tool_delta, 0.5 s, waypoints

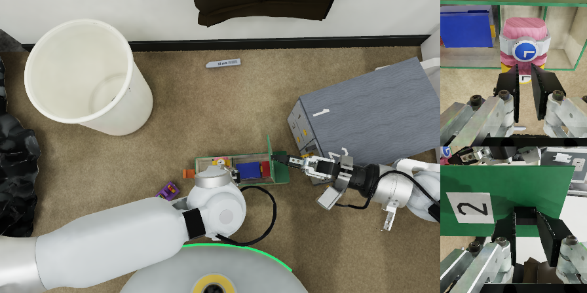R 80 619 93, -95 14 28, -14 -99 -1, 22. L -52 755 86, -3 94 33, -100 -1 -7, 16. Camera 860, -7 98 19, 100 7 0

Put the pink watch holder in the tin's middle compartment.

R500500500500500500487 L515501540500501500484
